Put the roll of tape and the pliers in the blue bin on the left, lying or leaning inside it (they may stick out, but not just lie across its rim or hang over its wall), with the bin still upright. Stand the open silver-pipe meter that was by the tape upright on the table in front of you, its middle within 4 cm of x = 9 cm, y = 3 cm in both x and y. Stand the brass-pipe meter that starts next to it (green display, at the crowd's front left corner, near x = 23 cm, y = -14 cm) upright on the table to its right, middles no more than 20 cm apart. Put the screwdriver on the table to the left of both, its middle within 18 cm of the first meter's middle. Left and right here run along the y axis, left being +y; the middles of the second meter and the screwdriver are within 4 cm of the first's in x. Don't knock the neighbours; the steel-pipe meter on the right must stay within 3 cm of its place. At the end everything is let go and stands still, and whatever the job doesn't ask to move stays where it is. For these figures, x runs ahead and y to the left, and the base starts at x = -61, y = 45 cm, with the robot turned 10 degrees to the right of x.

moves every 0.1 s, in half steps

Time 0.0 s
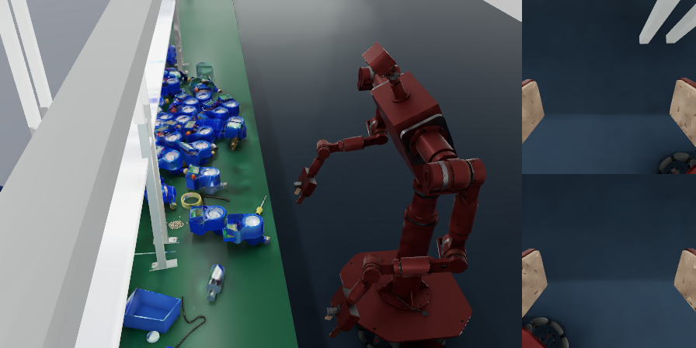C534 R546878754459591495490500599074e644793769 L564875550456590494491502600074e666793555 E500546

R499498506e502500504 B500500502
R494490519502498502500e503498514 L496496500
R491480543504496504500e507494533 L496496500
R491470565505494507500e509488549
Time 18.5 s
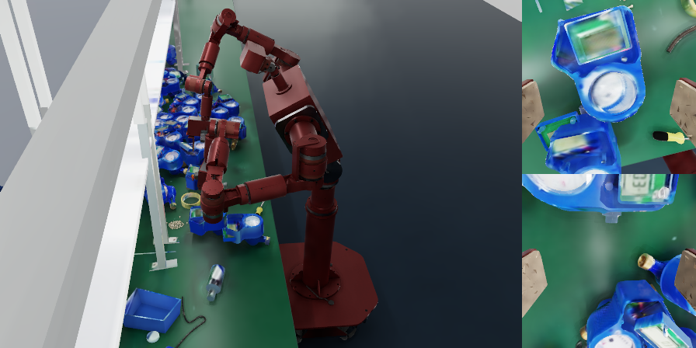C534 R433780708487599492401487496075e454664770 L448772622487599503518499598074e463717551 E500565

R454524400514508495500
R463522417512506495500
R473518434510504495500
R489510465504502498500
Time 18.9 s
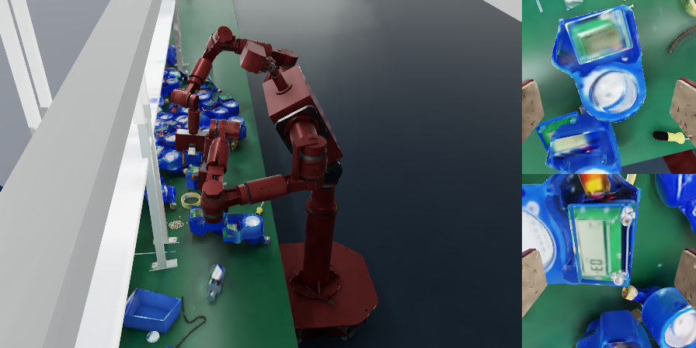C534 R426784692490599501401490499075e450675751 L448772621487599503518499598074e463717551 E500565

R501504492e494516498
Re494510505
hold
hold
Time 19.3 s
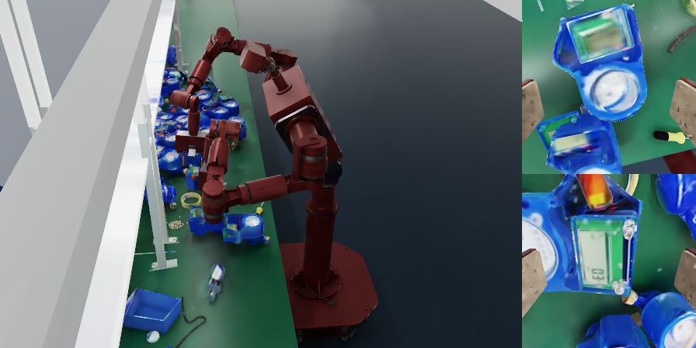C534 R426784691490599500401490499075e450677750 L449772621487599503518499598074e463717550 E500565

hold
R502516502
R504532504
R502538504
R500538502e486538503
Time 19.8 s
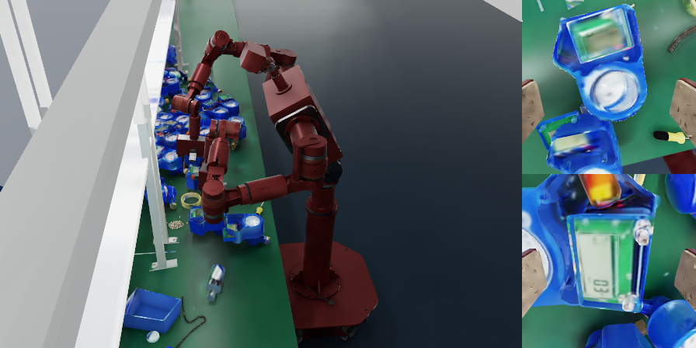C534 R426790691490599500401490499075e448680750 L449772621487599503518499598074e463717550 E500565

R502522500e490528505
R502506500
hold
hold
R498502500
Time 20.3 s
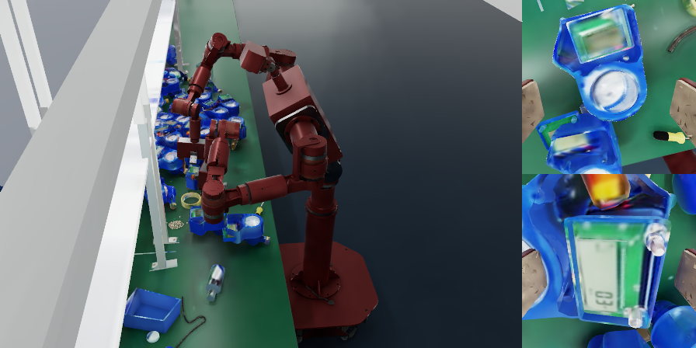C534 R426792691490599500401490499075e447683751 L449772621487599503518499598074e463717550 E500565

R496502500
R498502502
R500504502
R500506500e491520509
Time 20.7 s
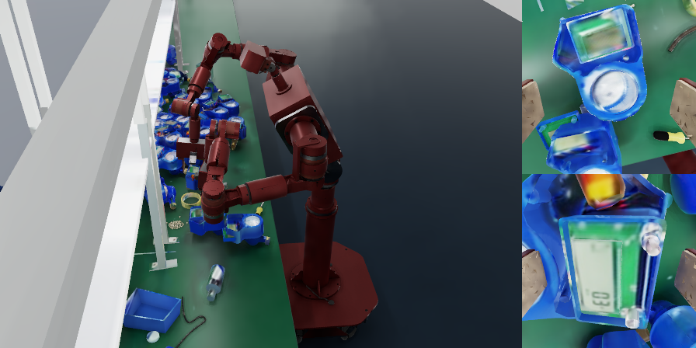C534 R426793691490599500401490499075e447684751 L449772621487599503518499598074e463717550 E500565

R500500500
R500500500
hold
hold
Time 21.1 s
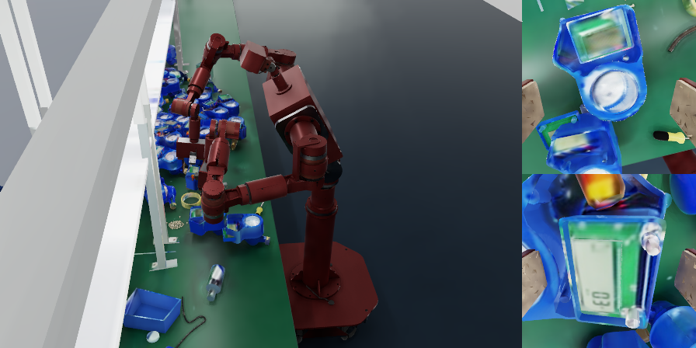C534 R426793691490599500401490499075e446686752 L449772621487599503518499598074e463717550 E500565

R500502500500500500460
R500502500500500500460
R500500500500500500460
R500500500500500500460
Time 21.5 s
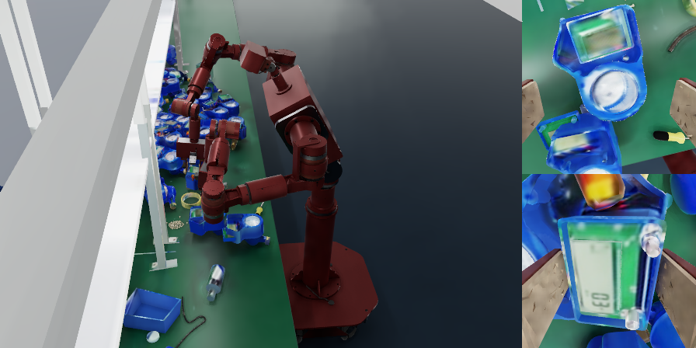C534 R426793691490599500401490499048e446686752 L449772621487599503518499598074e463717550 E500565

R500500502500500500460
R500500502500500500460
R500492500
R500482500
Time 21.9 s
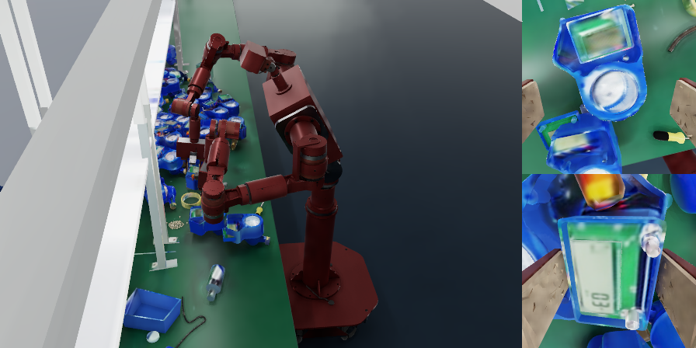C534 R426792692490599501401490499048e446685752 L449772621487599503518499598074e463717550 E500565

R508468503
R516454503
R510470503
R500492500
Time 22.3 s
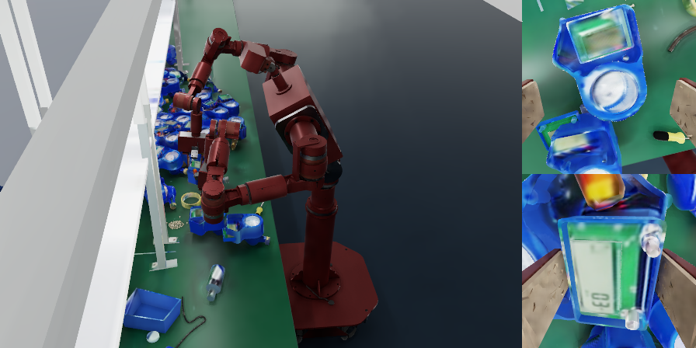C534 R428786692490599501401490498048e447680754 L449772621487599503518499598074e463717550 E500565

hold
hold
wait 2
R523500516500498500490
R545502532
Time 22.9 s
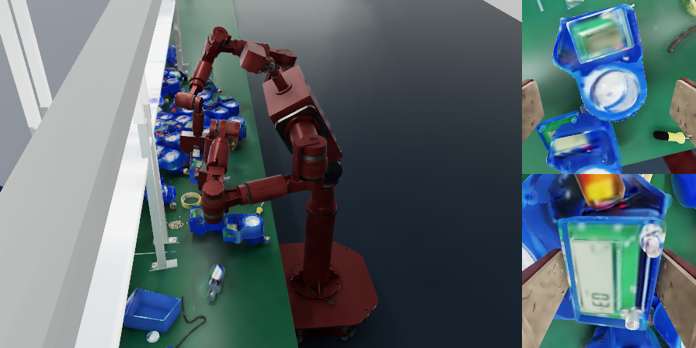C534 R431786694490599501401490498048e448679755 L449772621487599503518499598074e463717550 E500565

R559500541500494500490
R564500546500494500490
R568500548500494500490
R568500548e507476531
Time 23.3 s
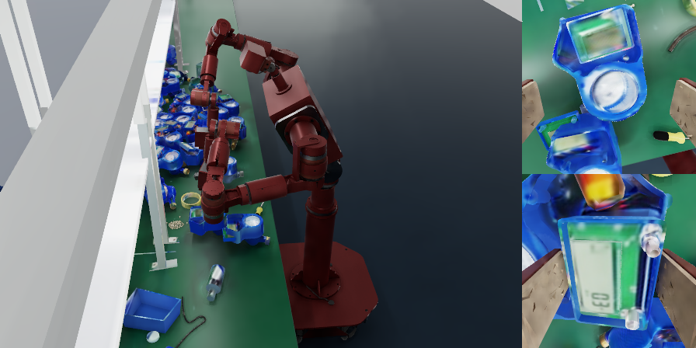C534 R446787704490599500401490494048e450672761 L449772621487599503518499598074e463717550 E500565

R566500548500496500490e508480527
R568502546500494500490
R562504544500494500490
R557504539500494500490
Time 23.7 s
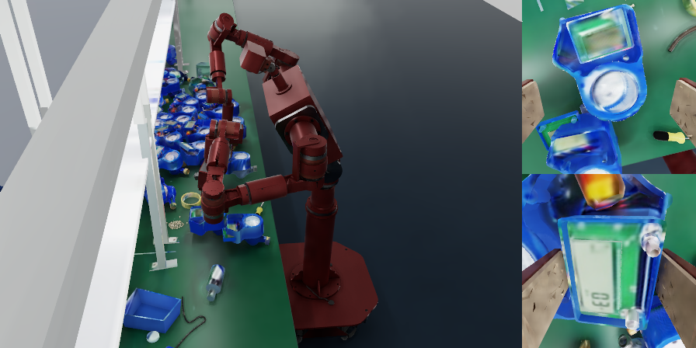C534 R460787714490600500401490490048e452667765 L449772621487599503518499598074e463717550 E500565

R534514523
R511526509
R504522504
R500514500
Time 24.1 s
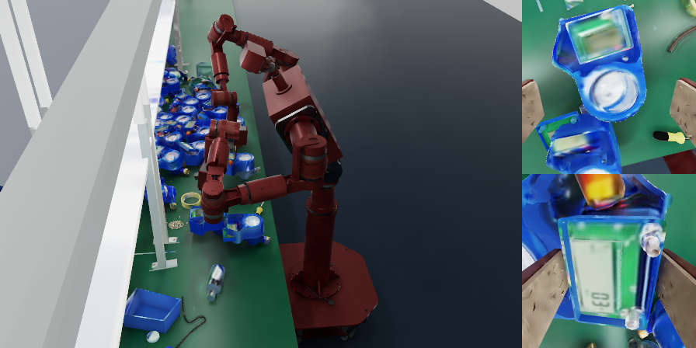C534 R463791717490599500401490490048e452668763 L448772621487599503518499598074e463717551 E500565

R500506500500500500527
R500500500500500500527
R500500500500500500515
hold
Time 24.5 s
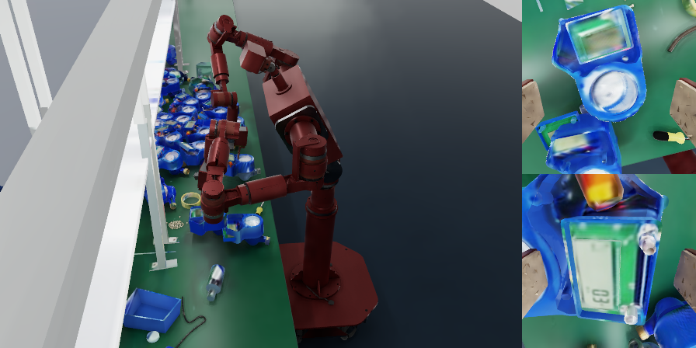C534 R463792716490600500401490490074e452668764 L448772621487599503518499598074e463717551 E500565

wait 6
R500474500
R500446500
R471440516500488500500
R441444529500478500500
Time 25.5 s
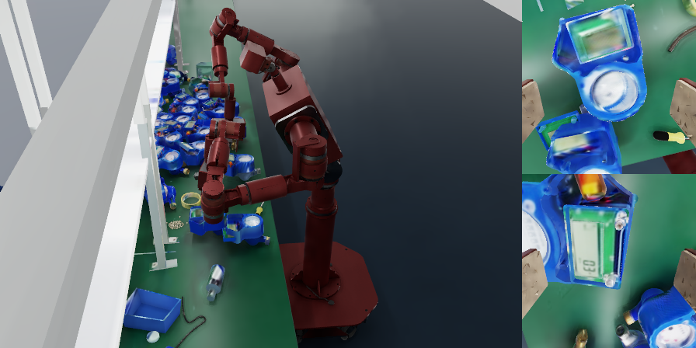C534 R459782718491600499402491482074e454664772 L449772621487599503518499598074e463717550 E500565

R418472541500472500500
R403500550498466500500
R399510555498466500500
R399510553500464500500
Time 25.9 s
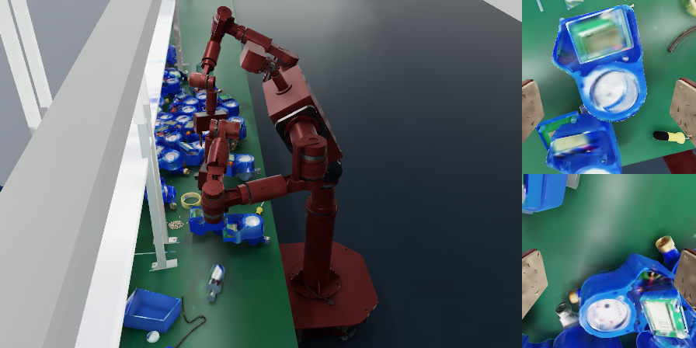C534 R438780728491599496411490455074e452670792 L448772621487599503518499598074e463717550 E500565

R401508554500464500500
R403508554500466500500
R416508545500472500500
R433508536500476500500
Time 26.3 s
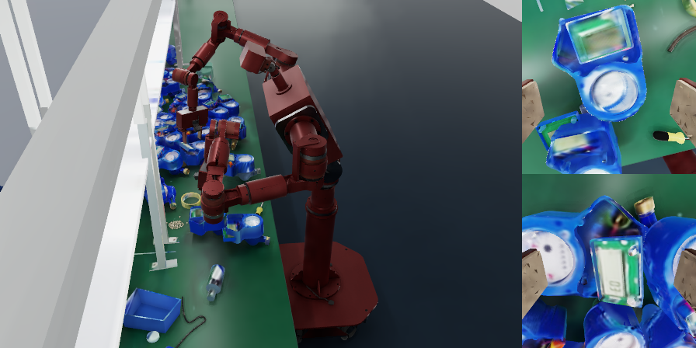C534 R418782739492599494426490434074e451679802 L448772621487599503518499598074e463717551 E500565

R464504519500488500500
R494502503
hold
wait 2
R502522496500494498500
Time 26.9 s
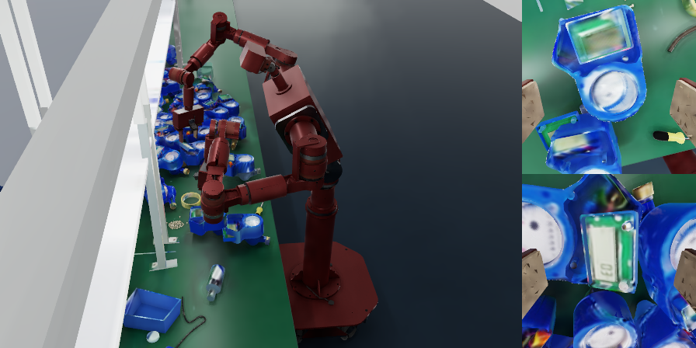C534 R415783741493600494428490431074e450681802 L448772621487599503518499598074e463717551 E500565

R503546492502488496500
R503552494511494489500
R502550498520500482500
R502538498522500478500
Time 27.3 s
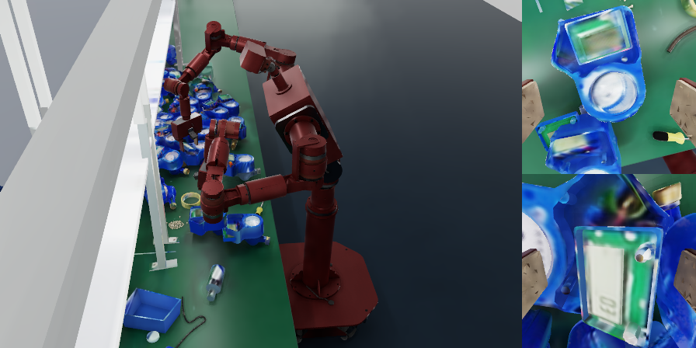C534 R416793740503600503430504429074e445688794 L448772622487599503518499598074e463717551 E500565

R502526498524498476500
R502514496513500487500
R502504496
hold
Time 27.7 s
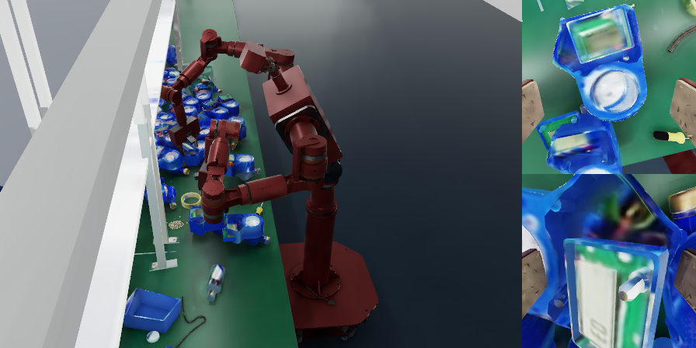C534 R416796739511599511432516429074e442693785 L449772621487599503518499598074e463717550 E500565

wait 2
R500502502
hold
R498502502
R498504504
R498504504
R500504502
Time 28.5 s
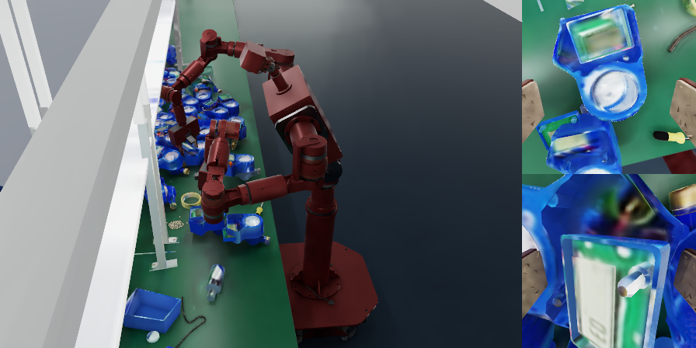C534 R416796739511599511431516429074e442693785 L449772621487599503518499598074e463717550 E500565

R500504500
R500506502
R500506502
R500504502
